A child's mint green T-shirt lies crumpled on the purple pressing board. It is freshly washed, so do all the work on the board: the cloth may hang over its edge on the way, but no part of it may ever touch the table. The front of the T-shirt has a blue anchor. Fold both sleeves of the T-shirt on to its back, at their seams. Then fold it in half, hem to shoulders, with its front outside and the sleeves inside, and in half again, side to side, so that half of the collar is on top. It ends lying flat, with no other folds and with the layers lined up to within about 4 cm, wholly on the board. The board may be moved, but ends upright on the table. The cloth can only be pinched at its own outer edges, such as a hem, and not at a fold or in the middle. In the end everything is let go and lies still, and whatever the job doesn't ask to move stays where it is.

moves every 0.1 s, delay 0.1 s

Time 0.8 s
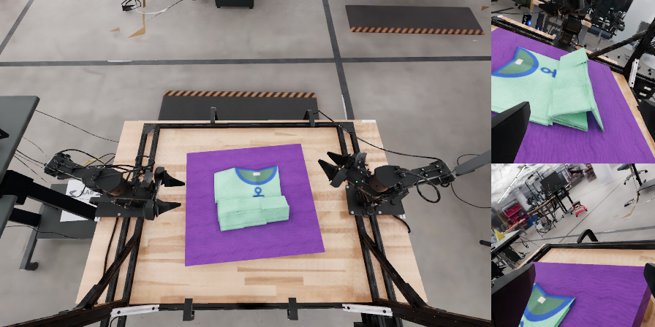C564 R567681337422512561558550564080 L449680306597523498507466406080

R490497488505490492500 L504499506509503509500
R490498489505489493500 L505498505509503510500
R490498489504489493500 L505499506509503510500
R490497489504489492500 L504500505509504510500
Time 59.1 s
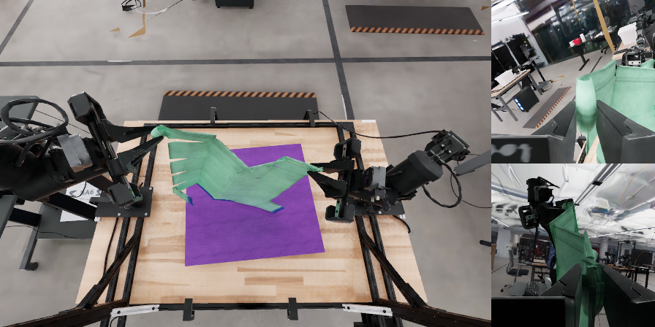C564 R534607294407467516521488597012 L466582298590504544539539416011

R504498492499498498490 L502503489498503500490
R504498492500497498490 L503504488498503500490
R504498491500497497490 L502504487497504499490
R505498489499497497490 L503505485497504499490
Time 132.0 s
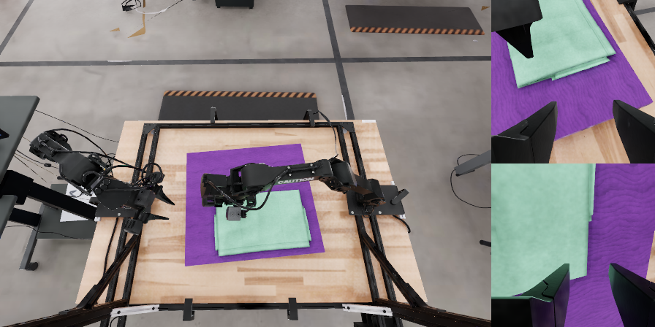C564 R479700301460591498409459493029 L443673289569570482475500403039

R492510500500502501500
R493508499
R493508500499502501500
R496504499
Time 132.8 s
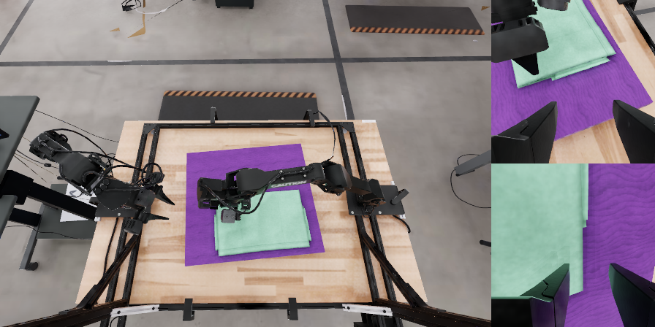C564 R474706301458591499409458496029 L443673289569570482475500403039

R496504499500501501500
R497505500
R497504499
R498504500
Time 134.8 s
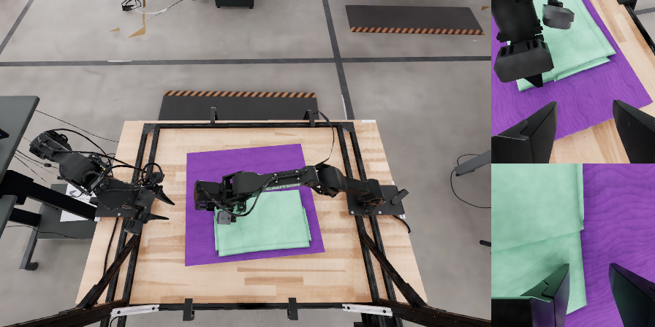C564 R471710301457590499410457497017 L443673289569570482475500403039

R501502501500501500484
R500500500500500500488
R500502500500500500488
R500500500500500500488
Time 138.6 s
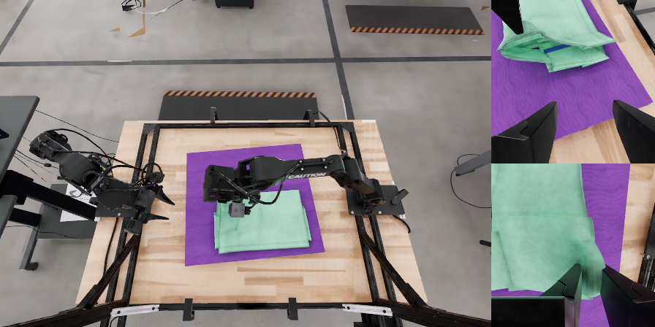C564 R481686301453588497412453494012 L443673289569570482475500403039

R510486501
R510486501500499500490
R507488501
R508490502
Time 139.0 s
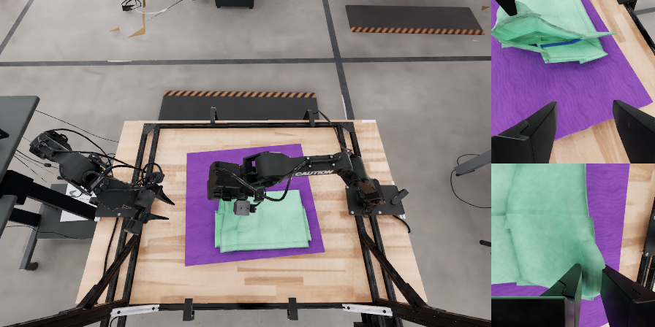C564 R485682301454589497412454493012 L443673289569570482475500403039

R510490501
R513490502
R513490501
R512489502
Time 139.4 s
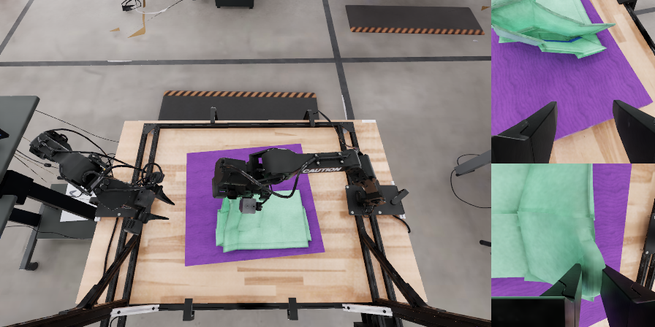C564 R490678302453588497412453493012 L443673289569570482475500403039

R512489501
R513490501
R510492501
R511494502500501502490
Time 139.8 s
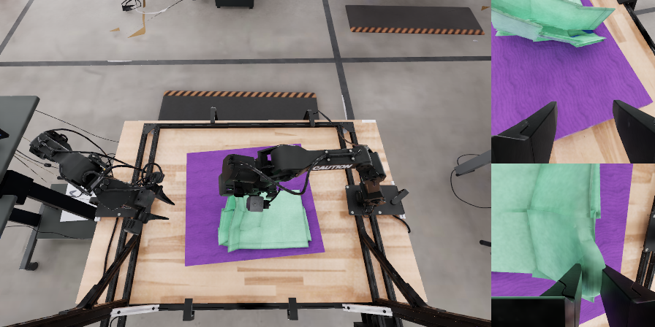C564 R495675302453588497412453493012 L443673289569570482475500403039

R513494501
R514495501500500503490
R514494501500500503490
R514495502
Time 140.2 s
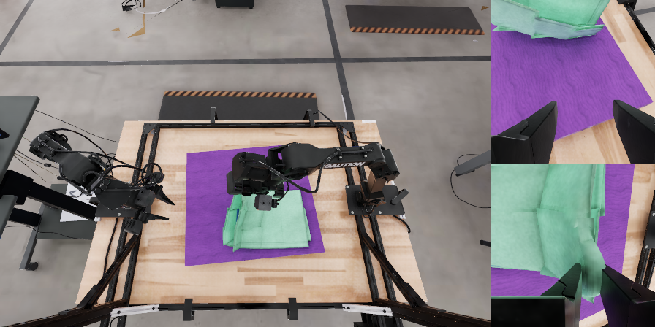C564 R500674303451587497413451493012 L443673289569570482475500403039

R514494502500500503490
R514493501500500503490
R511495501
R512497501499500503490
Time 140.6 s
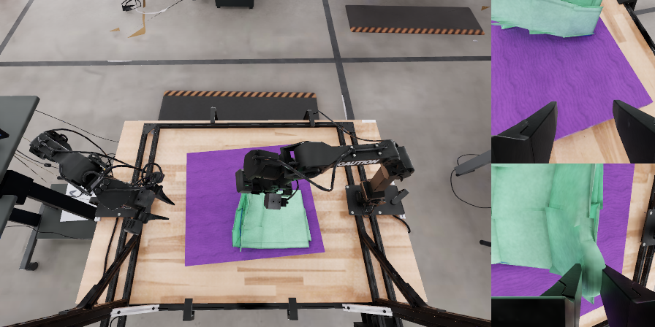C564 R506672303448586497415448493012 L443673289569570482475500403039

R513499501499500504490
R514500501500500504490
R514499502500500505490
R515500502500500504490
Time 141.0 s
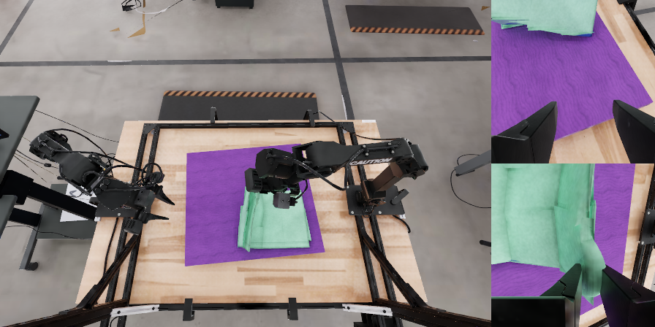C564 R511672304445583497417445493012 L443673289569570482475500403039

R515499502500500504490
R514498502499500504490
R511499501499500504490
R511501501500500504490
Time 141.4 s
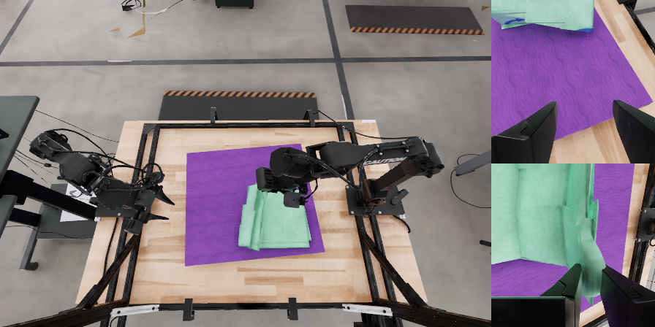C564 R516672305441580496420440494012 L443673289569570482475500403039

R512502501500500505490
R513504502500500505490
R512504502500500505490
R513504501499500505490
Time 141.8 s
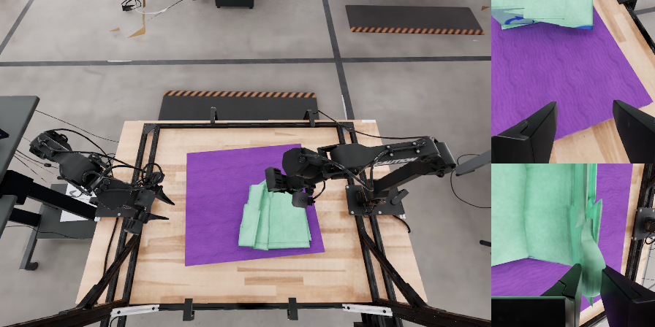C564 R521674305436577496423436494012 L443673289569570482475500403039

R513504501499500506490
R513504501499500506490
R510503501500500504490
R510504501500500504490
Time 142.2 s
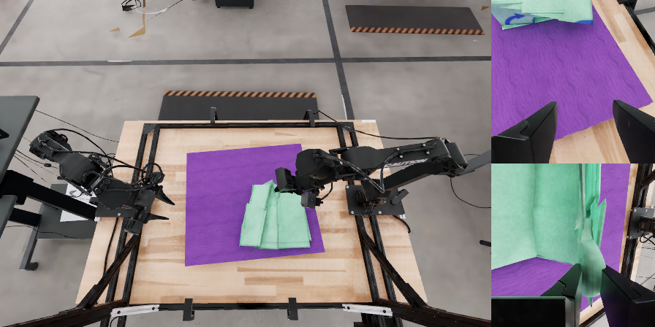C564 R527677305431572495428431494012 L443673289569570482475500403039

R510505502500500505490
R511507501499500505490
R511508501499500504490
R511508501499500504490
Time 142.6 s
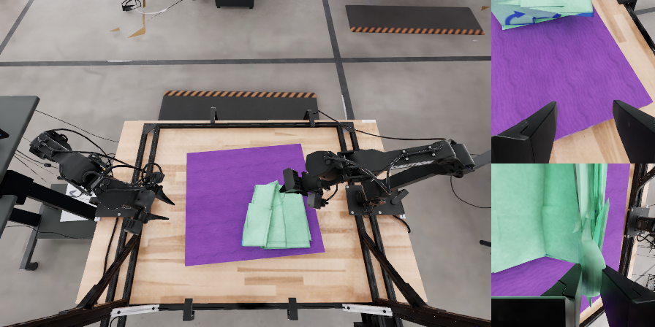C564 R531680306428569495432427494012 L443673289569570482475500403039

R511507501500500505490
R511507501500500505490
R508505501500500504490
R508506501
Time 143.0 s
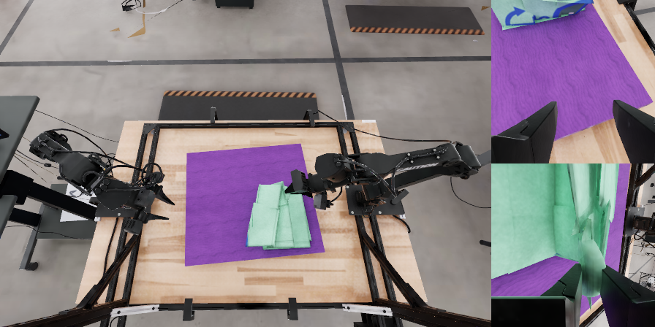C564 R535683306424565494436424495012 L443673289569570482475500403039

R509507501500500502490
R511508501
R511509501500500502490
R510510501500500502490
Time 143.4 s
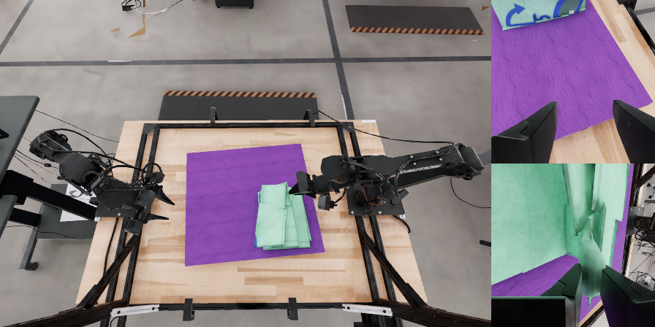C564 R539687306423563494437422495012 L443673289569570482475500403039

R510509501
R510509501499500502490
R508507501
R507507501
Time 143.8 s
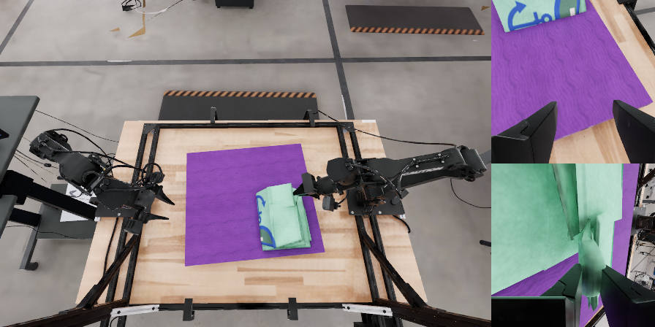C564 R543691307422562494439421495012 L443673289569570482475500403039

R506506501
R505507501
R505506500
R504506501
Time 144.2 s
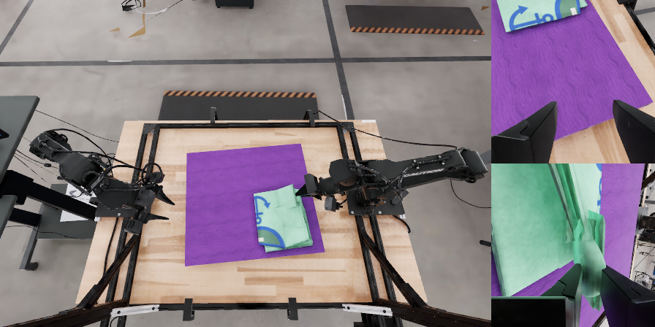C564 R545694307422562494439421495012 L443673289569570482475500403039

R504505500
R504504500
R503503500
R502503501
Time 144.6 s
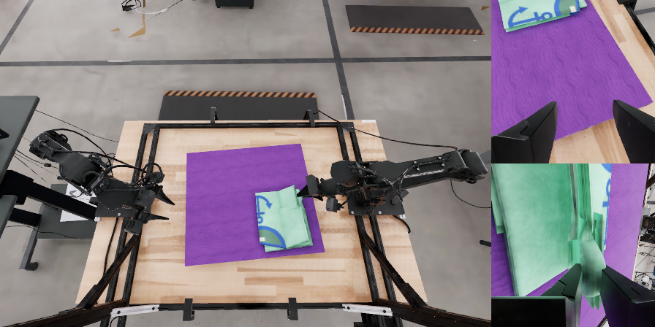C564 R547697307422562494439421495012 L443673289569570482475500403039

R501503501
R502502500
R502502500
R501502500
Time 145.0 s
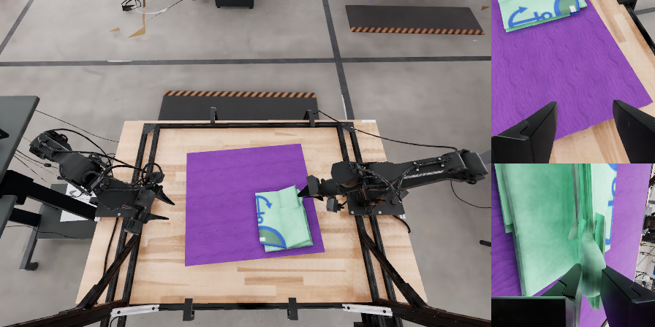C564 R548698307422562494439421495012 L443673289569570482475500403039

R501501501
R501500500
R501501500
R501501500
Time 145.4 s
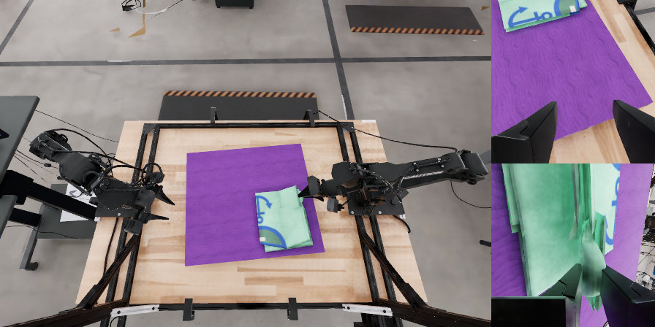C564 R548699307422562494439421495012 L443673289569570482475500403039

R501501501
R501501501
R501501500
R500501500
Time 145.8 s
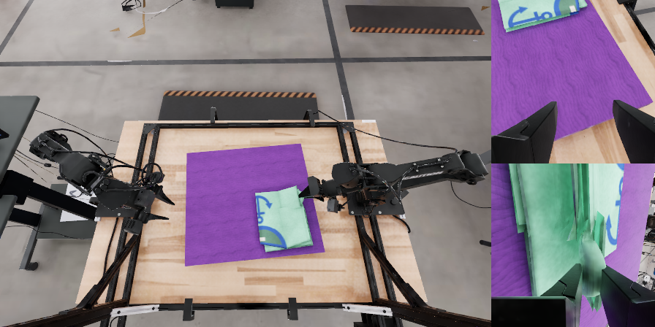C564 R549700307421562494439421495012 L443673289569570482475500403039

R500501500
R500500500
R501501500
R501501501
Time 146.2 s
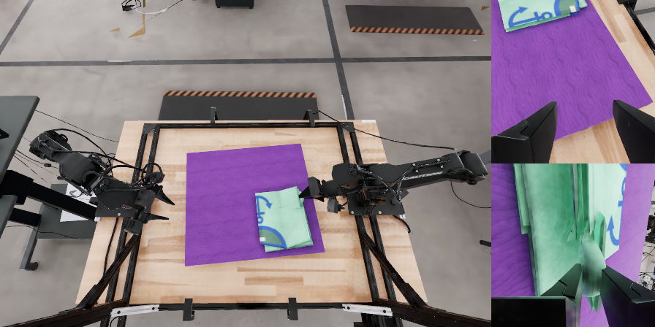C564 R549701307421562494439421495012 L443673289569570482475500403039

hold
hold
hold
hold
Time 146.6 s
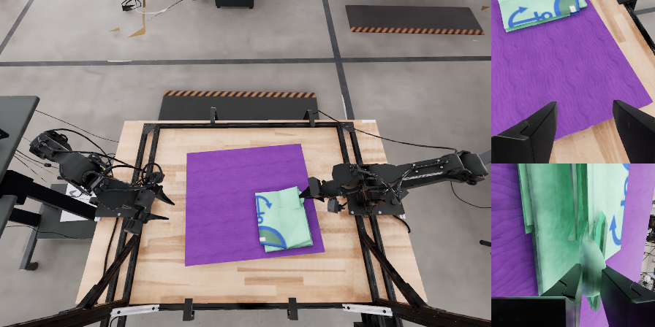C564 R549701307421561494439421495012 L443673289569570482475500403039

hold
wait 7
R500499500500501500524
R500500499500500500524
R500500500500500500519
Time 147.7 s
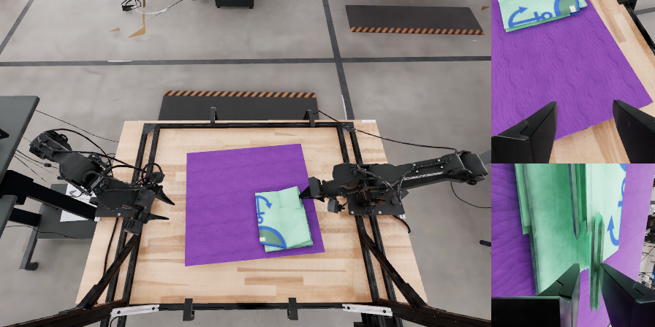C564 R549701307421561494439421495030 L443673289569570482475500403039

hold
hold
hold
hold
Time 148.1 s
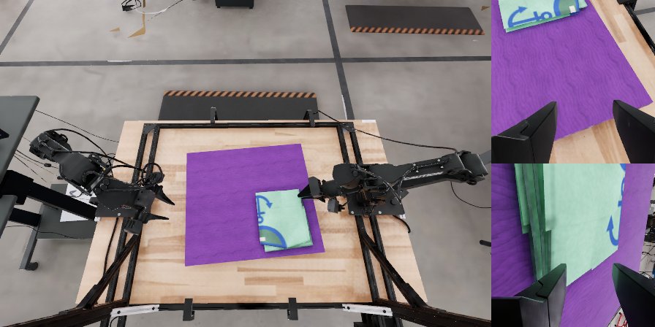C564 R549701307421561494439421495033 L443673289569570482475500403039

R505496500
R510493501
R511490501
R511490501
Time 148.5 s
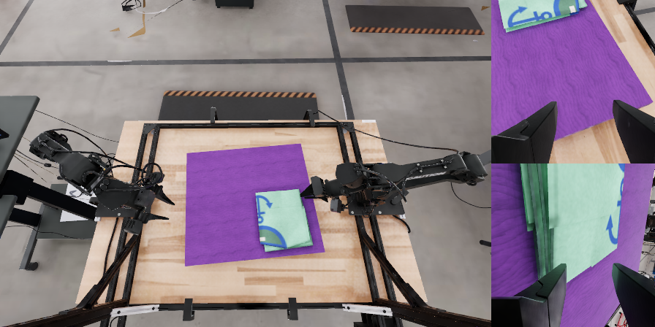C564 R553698308421561494439421496033 L443673289569570482475500403039

R511490500
R510492500
R507489501
R505486501
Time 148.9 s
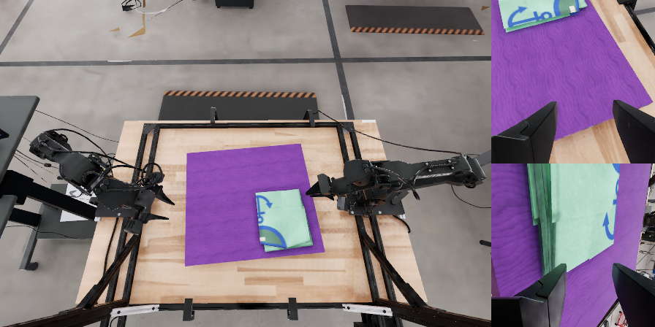C564 R556694308421561494439421496033 L443673289569570482475500403039

R505485500
R504485500
R504485501
R504487501
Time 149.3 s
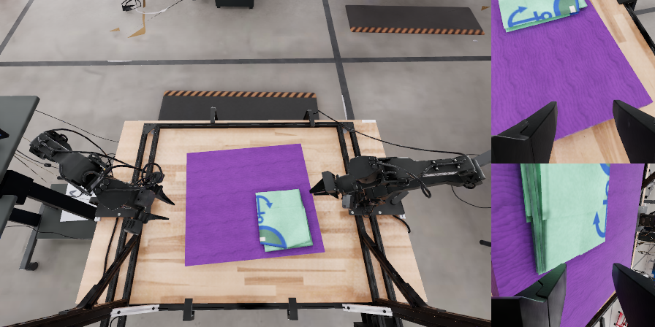C564 R558689308421561494439421496033 L443673289569570482475500403039

R503487500
R502486500
R502484500
R502484500
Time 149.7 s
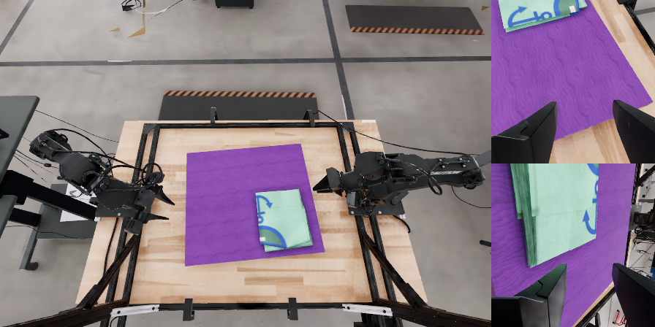C564 R559683308420560494440420496033 L443673289569570482475500403039

R502484500
R502487500
R501493500
R500498500
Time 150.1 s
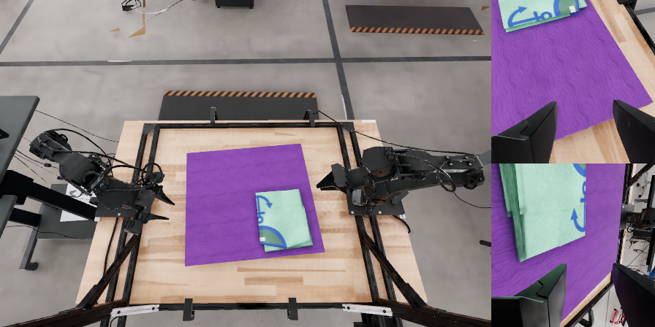C564 R560677308420559494441420496033 L443673289569570482475500403039

hold
hold
hold
hold
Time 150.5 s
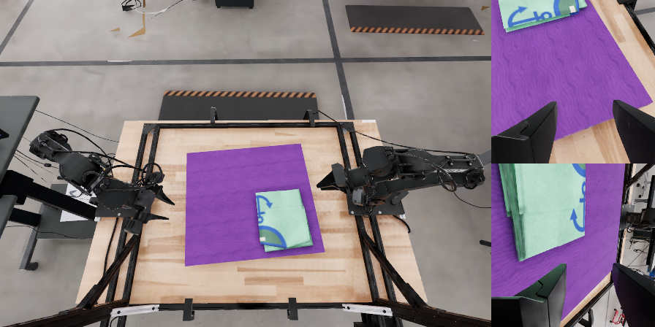C564 R560678308420559494441420496033 L443673289569570482475500403039

hold
hold
hold
hold
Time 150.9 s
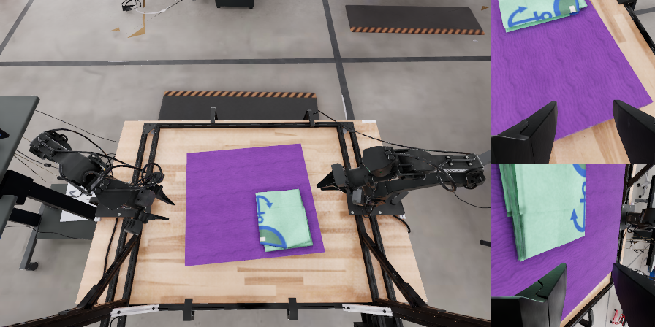C564 R560678308420560494441420496033 L443673289569570482475500403039

hold
hold
hold
hold
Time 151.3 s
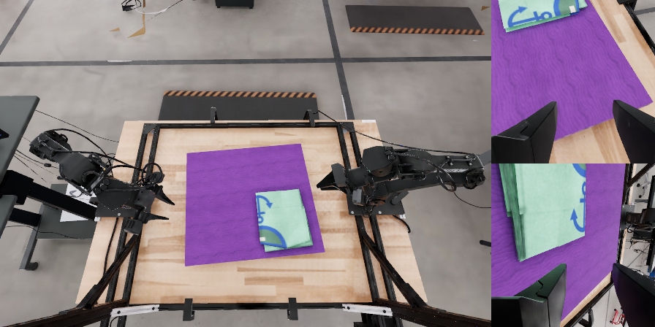C564 R560678308420560494441420496033 L443673289569570482475500403039

done
